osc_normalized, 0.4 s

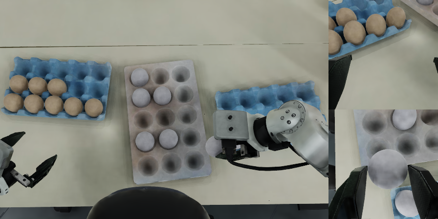R 220 -110 117, -2 58 -81, 100 -2 -4, 39. L 213 254 101, 74 -48 -47, -54 -84 1, 81. Camera 65 -3 725, 35 0 -94, 1 -100 0

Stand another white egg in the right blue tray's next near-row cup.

[0.152, -0.453, -0.034, 0.008, 0.000, -0.364, 0.37, 0.000, 0.000, 0.000, 0.000, 0.000, 0.000, -1.00]
